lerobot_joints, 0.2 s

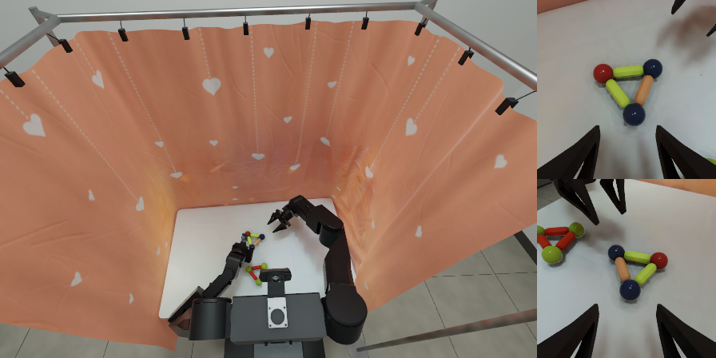R joints -68 10 87 -38 11 71 -59, 482 -5 86, -40 78 -49, 88 48 4, 53. L joints 8 -29 -40 120 20 27 -62, 373 128 86, 67 -25 -71, -34 -94 1, 52. Camera -117 26 1252, 63 -2 -78, -3 -100 -1
{"right_j1.pos": -68.4, "right_j2.pos": 10.0, "right_j3.pos": 86.6, "right_j4.pos": -37.6, "right_j5.pos": 11.1, "right_j6.pos": 71.0, "right_j7.pos": -59.0, "right_grip.pos": 53, "left_j1.pos": 8.0, "left_j2.pos": -28.9, "left_j3.pos": -39.7, "left_j4.pos": 120.3, "left_j5.pos": 20.3, "left_j6.pos": 27.4, "left_j7.pos": -62.2, "left_grip.pos": 52}

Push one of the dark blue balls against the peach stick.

{"right_j1.pos": -68.4, "right_j2.pos": 10.0, "right_j3.pos": 86.7, "right_j4.pos": -37.6, "right_j5.pos": 11.0, "right_j6.pos": 71.0, "right_j7.pos": -59.0, "right_grip.pos": 54, "left_j1.pos": 7.6, "left_j2.pos": -29.6, "left_j3.pos": -39.5, "left_j4.pos": 121.2, "left_j5.pos": 20.3, "left_j6.pos": 27.7, "left_j7.pos": -62.9, "left_grip.pos": 54}
